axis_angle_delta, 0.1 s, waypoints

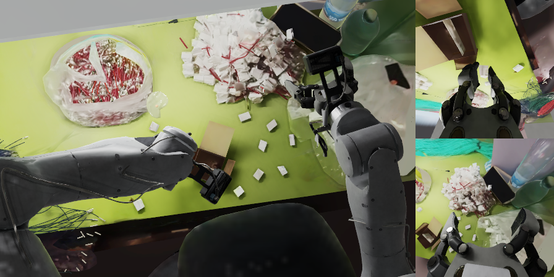R 455 -243 179, 79 12 -60, 15 -99 0, 121. L 316 84 53, 0 0 -100, -74 67 0, 18. Camera 187 32 1277, 15 -3 -99, -19 -98 0

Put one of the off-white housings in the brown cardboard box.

left position: 0.5 -9.0 -0.1; rotation: -0.01 -0.01 1.00 11.4; gripper: 0.0
